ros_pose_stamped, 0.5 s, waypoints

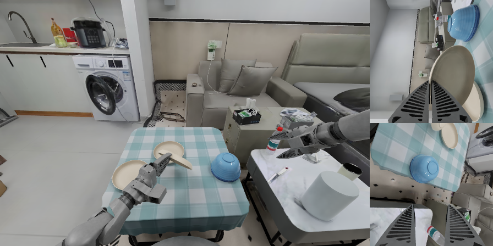R 547 -402 260, 58 21 -79, 74 27 61, 78. L 541 83 205, 87 -50 0, 0 0 -100, 3. Base. Camera 44 21 713, 84 -1 -55, -1 -100 2
right_pose: {position: {x: 0.5474, y: -0.4016, z: 0.2603}, orientation: {x: 0.544, y: 0.774, z: 0.266, w: 0.187}}
right_gripper: {position: 0.0781}
left_pose: {position: {x: 0.5410, y: 0.0825, z: 0.2052}, orientation: {x: -0.355, y: 0.612, z: -0.612, w: 0.353}}
left_gripper: {position: 0.0032}
base: {forward: 0.0000, left: 0.0000, turn_left: 0.000}

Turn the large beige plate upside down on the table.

right_gripper: {position: 0.0799}
left_pose: {position: {x: 0.5374, y: 0.0868, z: 0.1664}, orientation: {x: -0.354, y: 0.610, z: -0.614, w: 0.356}}
left_gripper: {position: 0.0157}
